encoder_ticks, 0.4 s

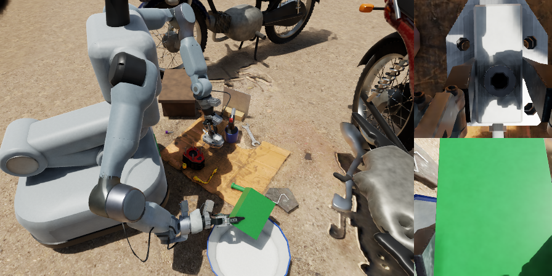R joints -94 45 -4 70 -13 23 66, 272 -463 171, 98 -18 -7, -5 -59 81, 74. L joints -15 -61 105 -97 -90 23 -17, 364 57 125, 13 -25 -96, -87 -50 1, 36. Camera -20 -871 1109, 24 66 -71, 94 -35 0
982,2558,2002,2843,1898,2306,2803,74,1876,1355,3241,949,1023,2307,1858,36

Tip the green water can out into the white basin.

1013,2615,2014,2778,1912,2415,2842,32,1809,1405,3234,808,991,2344,1793,0
